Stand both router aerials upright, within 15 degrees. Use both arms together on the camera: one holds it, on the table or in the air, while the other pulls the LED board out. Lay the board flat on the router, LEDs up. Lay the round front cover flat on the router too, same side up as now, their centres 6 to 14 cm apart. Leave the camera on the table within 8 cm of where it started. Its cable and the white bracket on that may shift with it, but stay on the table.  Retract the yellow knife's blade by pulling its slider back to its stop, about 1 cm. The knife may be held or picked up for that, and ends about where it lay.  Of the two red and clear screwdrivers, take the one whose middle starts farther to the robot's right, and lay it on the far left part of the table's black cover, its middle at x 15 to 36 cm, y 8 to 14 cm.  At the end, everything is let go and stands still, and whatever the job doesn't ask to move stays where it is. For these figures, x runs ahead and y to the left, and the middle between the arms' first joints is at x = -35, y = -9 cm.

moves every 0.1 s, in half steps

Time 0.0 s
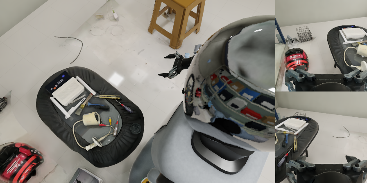C565 R526712385424559528533499594104e640672294 L428712250446559560576502565104e554675176

R475510493499496496460 L495508528498498497460
R451522486499494491460 L489516557494498495460
R436520479499492491460e508516576 L487512578497500495460e417504449
R456512483499494496460e514500561 L492506555498500497464e426476435
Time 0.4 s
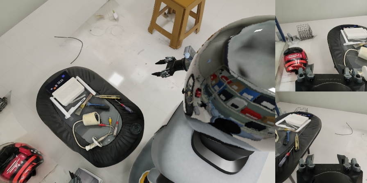C565 R519716383426563525531498595063e641675302 L425714258445561557573502568063e546678173

R457514481498492494460 L503518549494504495476
R447522481497492492460 L495520562494500492488
R436520482499492491466 L497526571491502491500e325452431
R463522482499494491479e528438645 L501520549492502496500
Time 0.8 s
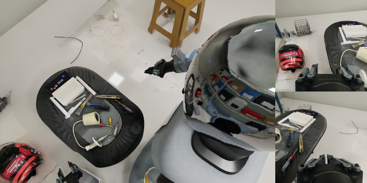C565 R507719380429567521526498596004e644669329 L423718270448567554573502568040e516668158

R468526479499492491494 L498516548495502496500
R452528481497492490500 L491518560495498493500e371498506
R440524481499490488500e454462663 L486518569494500495500e356502522
R462516488500492493500e463468610 L492512550
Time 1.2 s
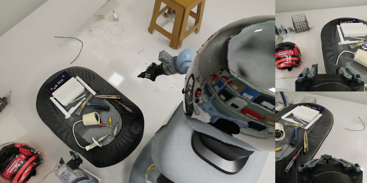C565 R499724377432572517522498598000e640662354 L422722280451571550572501569040e495668159

R462516488500494493500 L489512550496500498500
R450524484499494491500 L489520560494498495500e400518549
R437522484499492491500 L485516572494500495500e387516562
R459516490500494493500e440484575 L486508549
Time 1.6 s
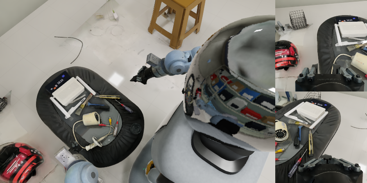C565 R490728373436576512518499598000e628661371 L420725292453575547571501570040e477672168

R458514493501494494500e438486564 L487510551496500498500
R448522486499494491500 L489518560494496492500e428520568
R440522489500492490500 L485518572494498492500e419516580
R458514493501494494500 L484508550
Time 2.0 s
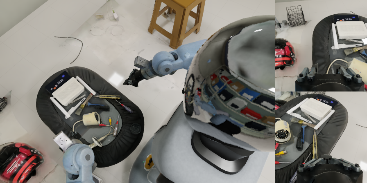C565 R479732370441580509513498599000e611660385 L417729304456578544570500571040e464676182

R458514493501494494500 L489510550496498498500
R450524484497494490500e413486547 L488518558494496495500e452514574
R436522487499492491500 L485518572495498493500e445508584
R456512497501496494500 L484510546
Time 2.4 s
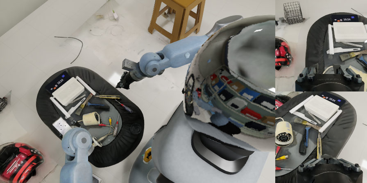C565 R470737367445583505508499600000e595659393 L415732315458581540569500572040e455679196

R462518495500496493500e431484527 L487516547495498496500
R453528489497492490500e413476530 L485524555493496493500e463502576
R448524493500492490500 L486522559493498493500e458492575
R460528502502496496500 L479526540
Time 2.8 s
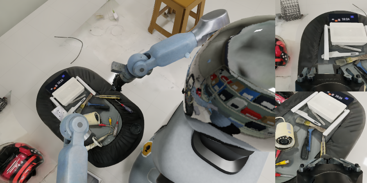C565 R461742364450587502504500600000e581656397 L413736326461584536568500573040e449680208

R474532501 L484532526
R483532500e466488507 L489534515e479482515
R484526499e464480511 L490524514e470472514
R487518502 L487518509
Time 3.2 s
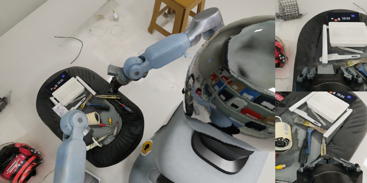C565 R457747364450587502503500600000e575655398 L411741329461585536568500573040e446678212

R488516501 L491516509
R490514497e475484506 L496514508e480476510
R492512499e473474510 L497510507e471468508
R493508500 L491508501
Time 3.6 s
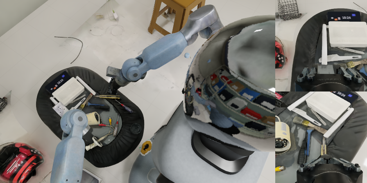C565 R455750364450587502504500600000e570652399 L410744331461585536568501573040e442673214

R492508499 L493510505
R493510497 L495512506e481478511
R494506499e477478506 L497508507e478470511
R499504498e480476507 L494502499
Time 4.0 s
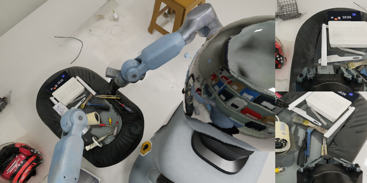C565 R455752364450587502504500600000e568651399 L409746332461585536568501573040e440670215

R496498501
hold
hold
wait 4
R500504497
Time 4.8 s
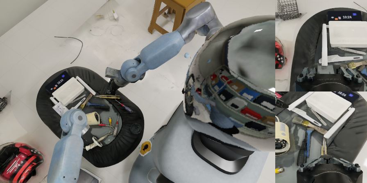C565 R454751364450587502503500600000e567650400 L409746332461585536568501573040e440670215

R502508496500502500500
R505510494
R505514494e484488502
R502514496e481484504
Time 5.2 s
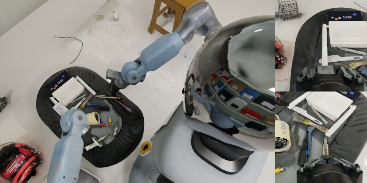C565 R455754363450587502505500600000e565649400 L409746332461585536568501573040e440670215

R500508503
R501508502
R500510500
R502510499e487490502
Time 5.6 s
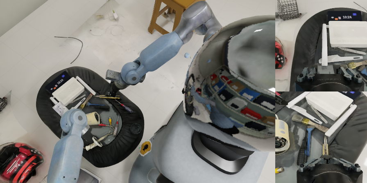C565 R455755363450587502505500600000e564648400 L409746332461585536568501573040e440670215

R503510500e485488503
R500506503
R500506500
R500506500
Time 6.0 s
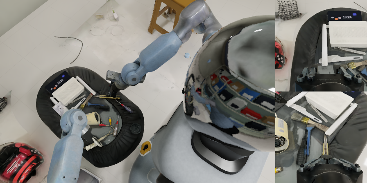C565 R454756363450587503504500600000e562647400 L409746332461585536568501573040e440670215

R502508499
R502510499
R500500500
R500500500
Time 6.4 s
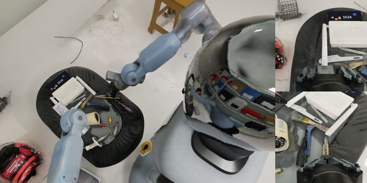C565 R454757363450586502504500600000e562647400 L409746332461585536568501573040e440670215

hold
hold
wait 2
L490520507
L482542516
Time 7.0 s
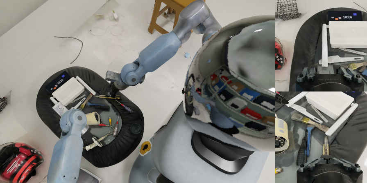C565 R454757363450587502504500600000e561647400 L408748333461585536568501573040e439670216

L483542514
L487534509e492492523
L492518506499498498475e486484515
Re492488503 L497504502498500501475
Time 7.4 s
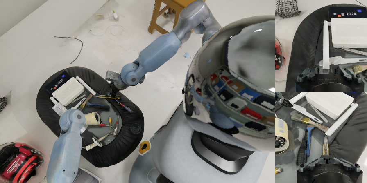C565 R454757363450587503504500600000e561647400 L405754335461585535567500574026e438669220

R506506501e492488503 L500498503501500502483
R511512502500502500500 L503500500500500500495
R516516501 Le489484505
R523520501 Le487480507
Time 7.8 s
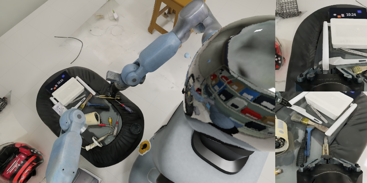C565 R454757363449586503505500600000e561646400 L405754335461585535567500574018e437668220

R527518500 L498484501
R532518499 L500470503500500500507
R534518500 L495458506
R534518500 L491458509
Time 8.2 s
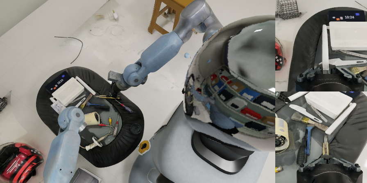C565 R455757363448585503505500600000e563646401 L405749335461585535568501574018e436665220

R532520499 L493464507e483468504
R529520499 L493474505e482468506
R530520501 L493478505
R532520499 L495482503
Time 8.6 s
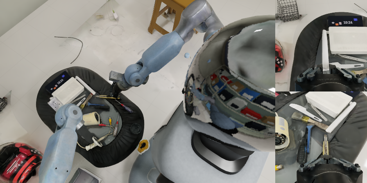C565 R456756363448585503505500600000e564646401 L404744336461585535568501574018e434662221

R532520499 L495484503
R529520499 L495486503
R529520499 L497488502e486472505
R532520499 L498492501500500500515e485470506
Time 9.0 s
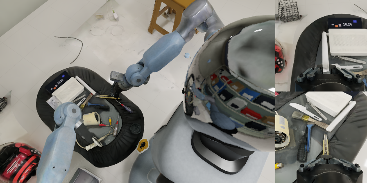C565 R458756363448585503505500600000e564646401 L404742337461585535568501574019e433659221

R534520500e505492504 L497494500500500500515
R533520498 L499498498500500500511
R529522499500500493500
R527522500500500493500
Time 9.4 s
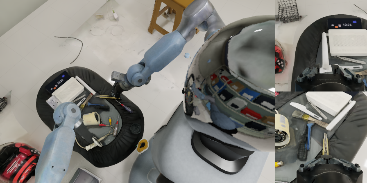C565 R459756363447585503505499600000e565645401 L404741337461585535568501573032e432658221

R527522500500500493500
R527522500500500493500
R527522500500500493500
R526522499500500493500
